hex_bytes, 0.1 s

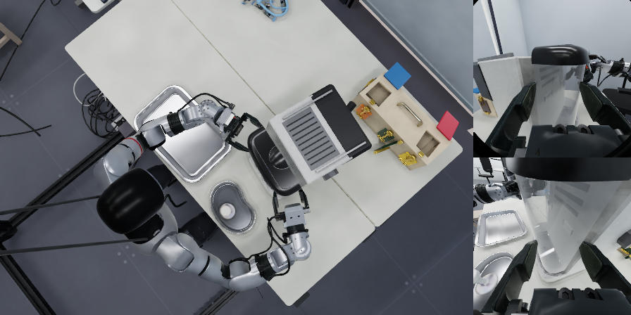R 143 1173 87, -17 23 96, 98 -9 19, 62. L 53 1129 225, 79 -27 -55, -55 8 -83, 67. Camera 1356, 0 99 15, 100 0 0

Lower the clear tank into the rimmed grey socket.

7E37FD803800800800B727DF7FF7FA800800800ACB
